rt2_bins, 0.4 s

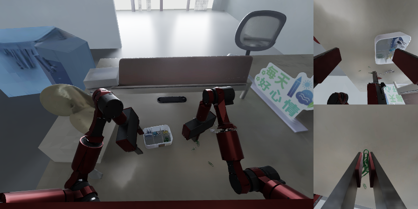R 514 -200 47, -1 0 -100, 50 -87 0, 10. L 448 72 127, 0 -34 -94, 100 1 0, 92. Base. Head 0 45. Camera 92 -5 717, 71 0 -71, -1 -100 -1

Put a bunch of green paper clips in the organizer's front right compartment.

0 129 128 137 128 128 128 238 128 128 128 128 128 128 3 128 128 128 128 128
